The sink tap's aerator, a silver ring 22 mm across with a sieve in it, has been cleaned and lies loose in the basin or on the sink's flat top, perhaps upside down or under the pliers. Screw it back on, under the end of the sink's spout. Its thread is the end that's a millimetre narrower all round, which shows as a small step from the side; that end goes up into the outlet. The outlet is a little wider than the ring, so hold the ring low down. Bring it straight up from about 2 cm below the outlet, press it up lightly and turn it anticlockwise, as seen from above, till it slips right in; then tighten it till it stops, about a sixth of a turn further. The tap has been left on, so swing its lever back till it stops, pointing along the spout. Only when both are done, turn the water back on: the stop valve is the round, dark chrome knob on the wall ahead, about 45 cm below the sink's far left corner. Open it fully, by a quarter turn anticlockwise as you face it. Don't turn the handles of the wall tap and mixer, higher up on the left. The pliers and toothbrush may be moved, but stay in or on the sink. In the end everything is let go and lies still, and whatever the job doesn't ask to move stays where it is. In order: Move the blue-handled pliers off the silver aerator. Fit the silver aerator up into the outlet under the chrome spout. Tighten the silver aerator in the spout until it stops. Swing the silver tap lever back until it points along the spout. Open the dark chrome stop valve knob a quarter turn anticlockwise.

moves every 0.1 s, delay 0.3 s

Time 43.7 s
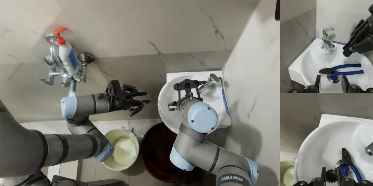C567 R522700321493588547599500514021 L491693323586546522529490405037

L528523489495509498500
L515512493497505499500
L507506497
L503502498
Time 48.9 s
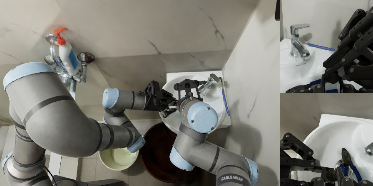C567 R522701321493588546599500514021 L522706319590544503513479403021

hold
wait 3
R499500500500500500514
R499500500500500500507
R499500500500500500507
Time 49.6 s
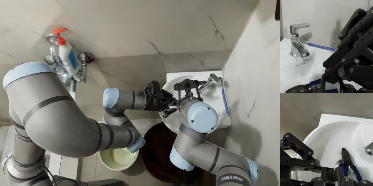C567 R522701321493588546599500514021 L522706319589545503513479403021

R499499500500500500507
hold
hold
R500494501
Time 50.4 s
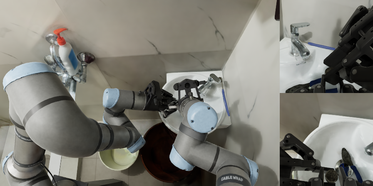C567 R522700321493588546599500514028 L522706319589545503514479403021

R500481504
R500485503
R500490502
R500494502
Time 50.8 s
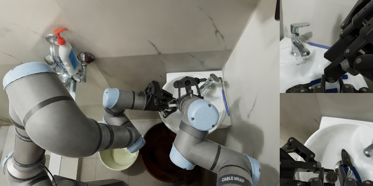C567 R522696322493588546599501514028 L522706319589545503514479403021

R500497501
R500498501
hold
R501495503500501500500
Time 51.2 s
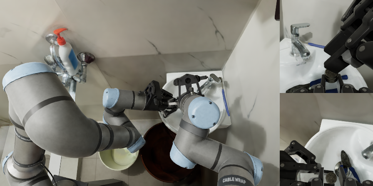C567 R521694322493588546599500514028 L522706319589545503514479403021

R505483511499505499500
R510464520498511499500
R514439530497518499500
R516413536498525499500
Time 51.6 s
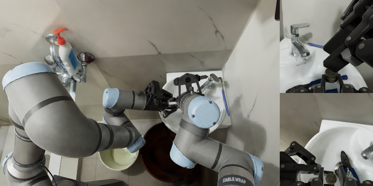C567 R522693323493588546599500513028 L522706319589545503513479403021

R515389537499531499500
R512369533500535499500
R508393523501528499500
R504385515502529499500
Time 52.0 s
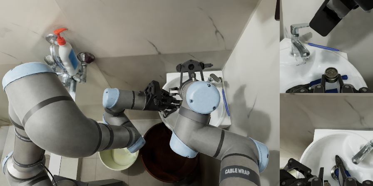C567 R525680329500589545600500500028 L522706319589545503514479403021

R501383505504528499500
R498380498505528499500
R497388493505526499500
R497411491505520499500
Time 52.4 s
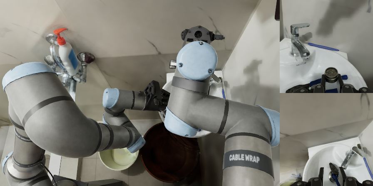C567 R527652336513589544597499475028 L522706319589545503514479403021

R498440492503514500500
R499465494502508500500
R499482497501504500500
R500492499
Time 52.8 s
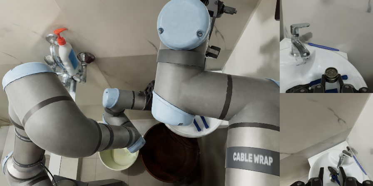C567 R527626335523587543589499455028 L522706319589545503514479403021

R500497500
hold
hold
hold
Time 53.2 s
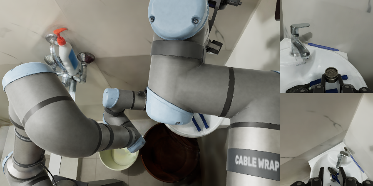C567 R526619334525587543587500450028 L522706319589545503514479403021

L510513511504499501490
L532541534512497503490
L551570555519495506490
L555579559521495507490
L543564547517496505490
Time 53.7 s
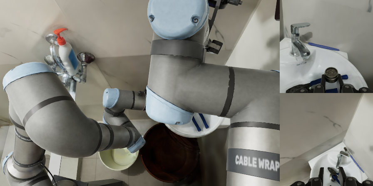C567 R526619334525587543587500450028 L523707320589545503514480403021

L528544530512497504490
L516524516507499502490
L508512508503499501490
L504505503
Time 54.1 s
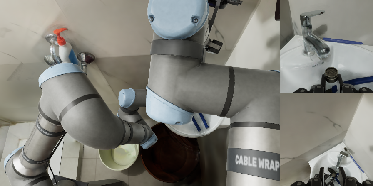C567 R526619334525587543587500450028 L534723333587548514518495402021

L502502501
hold
hold
hold
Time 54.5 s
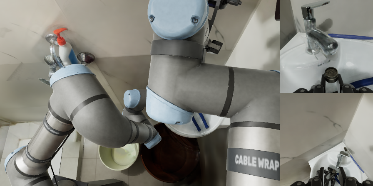C567 R526619334525587543587500450028 L537727336586549517519500402021

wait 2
L503499501
L507500502
L511500503
L514501504
L511502503
L511502503
L510502503
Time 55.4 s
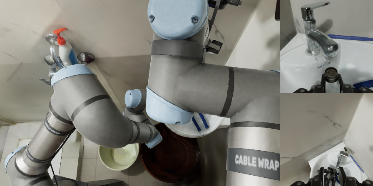C567 R526619334525587543587500450028 L539727336586549517519500402021

L510502503
L509502503
L509502503
L509502502
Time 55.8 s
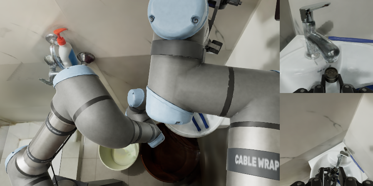C567 R526619334525587543587500450028 L541727337586549517519500402021

L508502502
L506499502500503500490
L504495501500506500490
L502493501500513500490
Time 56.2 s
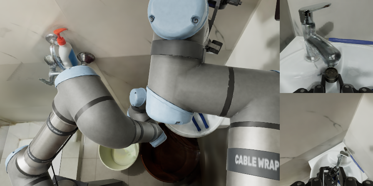C567 R526619334525587543587500450028 L543728337586549517519500402021

L500491501500520500490
L500490501501525500490
L500489501501529500490
L500491501501531499490
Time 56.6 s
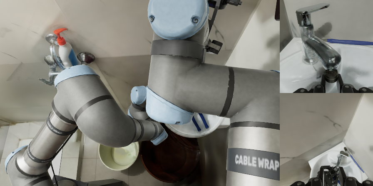C567 R526619334525587543587500450028 L545727337586549512515499401021

L500492501500532499490
L500494501500524499490
L499497501500517499490
L499498501500510499490
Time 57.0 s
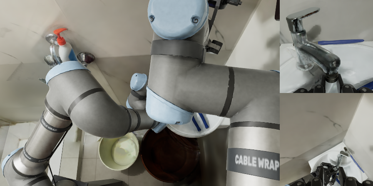C567 R526619334525587543587500450028 L545726337587549493492500400021

L500499501500505500490
hold
hold
hold
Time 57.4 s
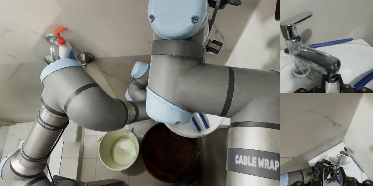C567 R526619334525587543587500450028 L545725337585549479475500403021

hold
hold
hold
hold
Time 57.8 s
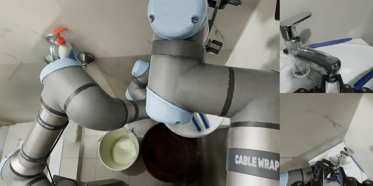C567 R526619334525587543587500450028 L545725337584549477474500404021

L500498500
L500497500
L500496500
L501495500
L501494499
L501494500
L501494500
L500495500
L500496500
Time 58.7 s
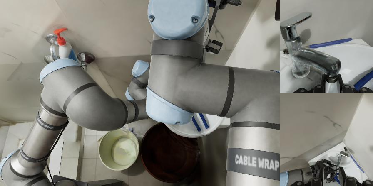C567 R526619334525587543587500450028 L545724337584549477474500403021

L500497500
L500497500
L500498500
L500498500
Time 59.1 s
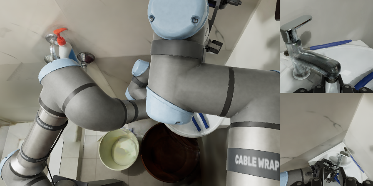C567 R526619334525587543587500450028 L545723337584549477474500403021

L500498500
L500498500
L500498500
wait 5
L500498500500492499490
L500498500500483499490
L501498500500475499490
L501498500500470499490
L501498500500476499490
L500498500500483499490
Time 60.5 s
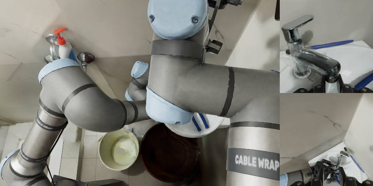C567 R526619334525587543587500450028 L545723337585549482480499402021

L500499500500490499490
L500499500501495499490
hold
hold
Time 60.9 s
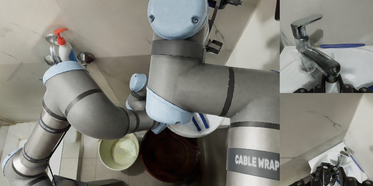C567 R526619334525587543587500450028 L545723337587549500500499400021

L501499500500491500490
L501499500500483500490
L501499500500475500490
L501499500500470500490
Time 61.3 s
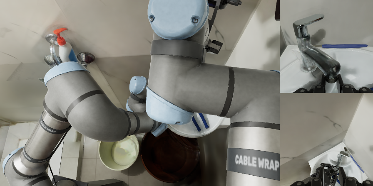C567 R526619334525587543587500450028 L545723337587549503503500400021

L500499500500476500490
L500499500500483500490
L500499499500490499490
L500499500501495499490
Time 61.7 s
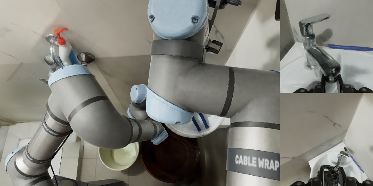C567 R526619334525587543587500450028 L545723338585549518520500402021

hold
hold
L501499500501491500490
L501499500500483500490
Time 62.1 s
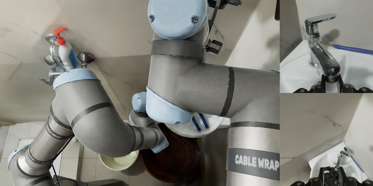C567 R526619334525587543587500450028 L545723338583549527531500405021

L501500500500475500490
L500500499500470500490
L500500499500476500490
L500500499501483499490
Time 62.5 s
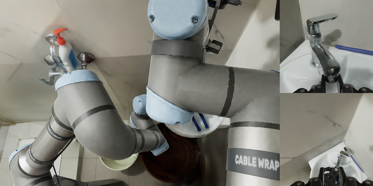C567 R526619334525587543587500450028 L545723338581549532537500407021

L500500499501490499490
L500500499501495500490
hold
hold
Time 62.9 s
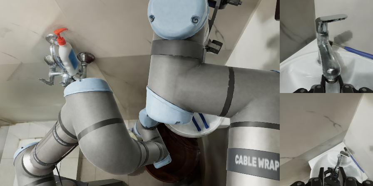C567 R526619334525587543587500450028 L545723338573549548555500417021

hold
L501499499500492500490
L501499499500484500490
L501498499500476500490
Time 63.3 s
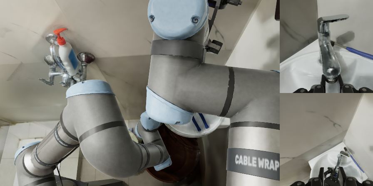C567 R526619334525587543587500450028 L545723338571549550558500418021

L501498499500470499490
L500498499500476499490
L501498499501483499490
L501498499501490500490
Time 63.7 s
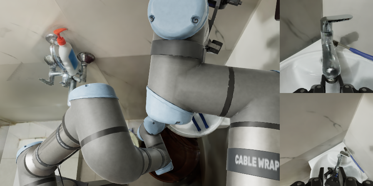C567 R526619334525587543587500450028 L545723338565549558566500425021

L501498499501495500490
L501498500
L501498500
L501498500
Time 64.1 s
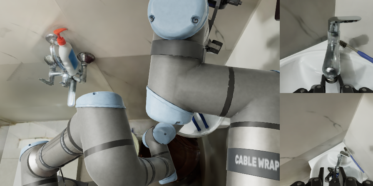C567 R526619334525587543587500450028 L544723338555549568578500437021

L501498500
L501499500
L501499500
L501499500
L501499500
L501498500
L501499500500493499490
L501500500500487499490
L501501500500483500490
L501501500500478500490
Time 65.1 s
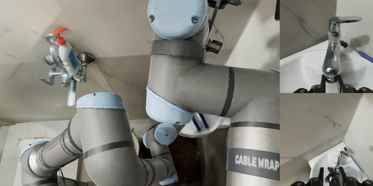C567 R526619334525587543587500450028 L544723338554549569579500438021

L501501499500474500490
L501502499501479500490
L501502499501484501490
L501502499501491501490
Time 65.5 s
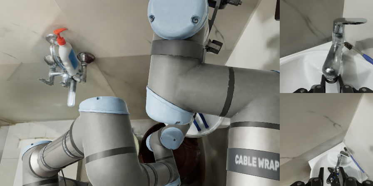C567 R526619334525587543587500450028 L545722338545549575586500449021

L501502499500495501490
L501502499
L501502498
L501502498
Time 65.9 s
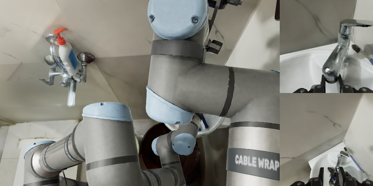C567 R526619334525587543587500450028 L545722338533548581593500462021

L501502499
L501502499
L501502499
L501502499
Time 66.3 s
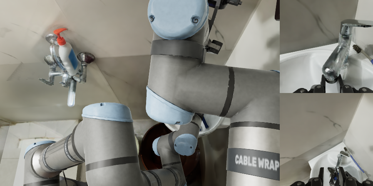C567 R526619334525587543587500450028 L545722338532549581593500464021

L501502499
L501502499
L501500499500492501490
L501498499500484501490
L501498499500476500490
L501497499501471500490
L501498499501477500490
L501498498501484500490
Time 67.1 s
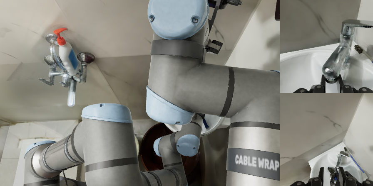C567 R526619334525587543587500450028 L544722338527549583595500469021

L501498498501491500490
L501498499501495500490
hold
hold
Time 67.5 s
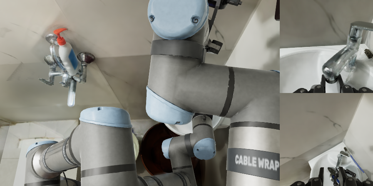C567 R526619334525587543587500450028 L544722338510549586599500489021

hold
hold
hold
hold
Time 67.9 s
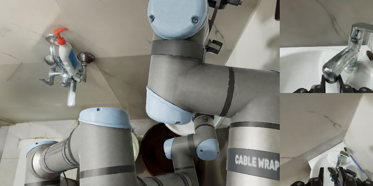C567 R526619334525587543587500450028 L544722338507549587600500492021

L501500499500492501490
L501500499500485501490
L501500499500477501490
L501499499501473501490
L501500499501473500490
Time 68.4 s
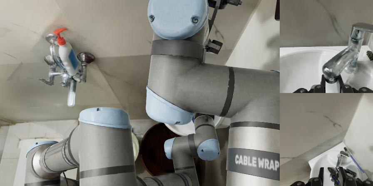C567 R526619334525587543587500450028 L544722338506549587600500494021

L501501499501474501490
L501501499501481501490
L501501499501488501490
L500500500500500500490
